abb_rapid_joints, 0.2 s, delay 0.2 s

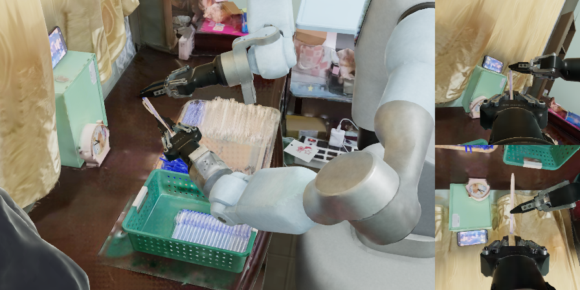R joints 30 84 -76 106 -79 -20 -81, 555 161 301, 93 23 -30, -21 97 10, 16. L joints 3 -17 66 -102 -95 -34 22, 522 168 240, 73 -69 4, -65 -66 38, 9. Camera 183 1083 954, 17 -76 -63, -98 -22 0
T_ROB_R: MoveAbsJ [29.7,84.0,-76.4,105.7,-79.5,-19.9,-81.3], vmax, fine, tool0;
T_ROB_R: g_MoveTo 16.0;
T_ROB_L: MoveAbsJ [3.4,-17.0,65.8,-102.1,-94.9,-33.9,22.1], vmax, fine, tool0;
T_ROB_L: g_MoveTo 8.9;

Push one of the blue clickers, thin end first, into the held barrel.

T_ROB_R: MoveAbsJ [31.8,82.0,-75.2,111.4,-78.8,-19.5,-84.9], vmax, fine, tool0;
T_ROB_R: g_MoveTo 17.8;
T_ROB_L: g_MoveTo 0.0;
